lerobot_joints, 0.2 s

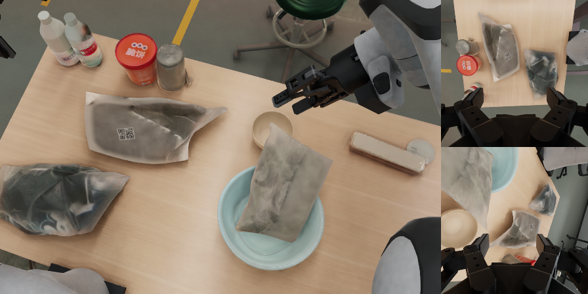R joints 15 11 -12 -121 45 101 86, 466 -57 230, -35 65 -68, -36 57 74, 64. L joints 2 -39 5 -128 3 90 51, 336 301 483, 2 -1 -100, -100 0 -2, 85. Camera 100 -33 872, 35 11 -93, 30 -96 0
{"right_j1.pos": 15.5, "right_j2.pos": 11.1, "right_j3.pos": -11.8, "right_j4.pos": -120.5, "right_j5.pos": 45.2, "right_j6.pos": 101.3, "right_j7.pos": 86.0, "right_grip.pos": 75, "left_j1.pos": 1.8, "left_j2.pos": -39.4, "left_j3.pos": 4.9, "left_j4.pos": -127.5, "left_j5.pos": 2.5, "left_j6.pos": 89.6, "left_j7.pos": 50.7, "left_grip.pos": 100}

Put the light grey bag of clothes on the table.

{"right_j1.pos": 7.6, "right_j2.pos": 23.8, "right_j3.pos": -13.0, "right_j4.pos": -104.6, "right_j5.pos": 38.0, "right_j6.pos": 81.8, "right_j7.pos": 67.0, "right_grip.pos": 75, "left_j1.pos": 1.8, "left_j2.pos": -39.4, "left_j3.pos": 4.9, "left_j4.pos": -127.5, "left_j5.pos": 2.5, "left_j6.pos": 89.6, "left_j7.pos": 50.7, "left_grip.pos": 100}
